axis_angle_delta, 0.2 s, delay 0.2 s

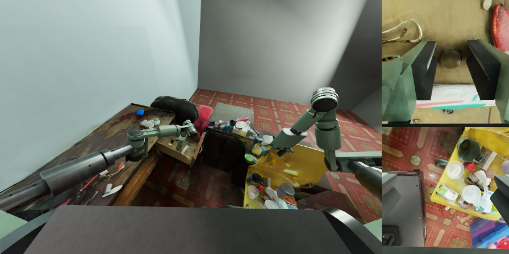R 437 -443 73, 3 2 -100, 0 -100 -2, 75. L 665 102 -174, 16 22 -96, 91 -40 6, 27. Base. Camera 103 -3 595, 73 1 -68, 1 -100 0

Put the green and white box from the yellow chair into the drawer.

right position: -0.5 -0.1 -4.0; rotation: -0.12 -0.17 0.98 7.4
left position: -0.9 -0.8 3.2; rotation: -0.03 0.76 0.65 0.3; gripper: 2.8
base: 0.0 0.0 0.0
